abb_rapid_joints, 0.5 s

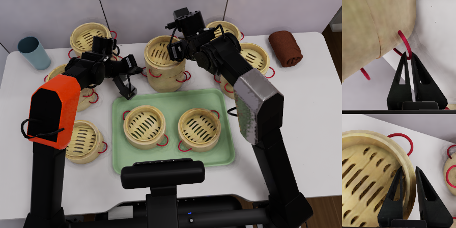R joints 29 137 -136 43 -7 6, 512 -75 136, 71 23 -67, 31 -95 0, 15. L joints -18 138 -107 18 -29 134, 507 71 30, 34 -67 -66, -10 67 -74, 5. Camera -31 -15 832, 41 -1 -91, -7 -100 -2
T_ROB_R: MoveAbsJ [28.9,137.3,-136.1,42.5,-7.2,5.6], vmax, fine, tool0;
T_ROB_R: g_MoveTo 15.4;
T_ROB_L: MoveAbsJ [-17.9,137.9,-107.4,17.9,-29.2,133.6], vmax, fine, tool0;
T_ROB_L: g_MoveTo 5.2;

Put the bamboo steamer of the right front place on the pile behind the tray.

T_ROB_R: MoveAbsJ [29.3,134.8,-133.5,41.7,-7.6,5.6], vmax, fine, tool0;
T_ROB_R: g_MoveTo 35.4;
T_ROB_L: g_MoveTo 0.0;
